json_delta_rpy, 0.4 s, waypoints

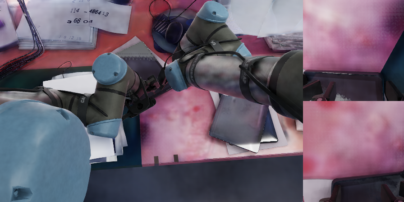R 497 -55 35, -18 36 -91, -55 73 40, 61. L 446 28 38, 24 -24 -94, -38 87 -32, 74. Camera 19 11 826, 46 -1 -89, -2 -100 0

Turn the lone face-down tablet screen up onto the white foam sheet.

{"right": {"position": {"x": 6.5, "y": -14.1, "z": 4.1}, "rotation": {"roll": 0.0, "pitch": -0.1, "yaw": 0.0}}, "left": {"position": {"x": -0.1, "y": -0.2, "z": -0.7}, "rotation": {"roll": 0.0, "pitch": 0.2, "yaw": 0.0}}}
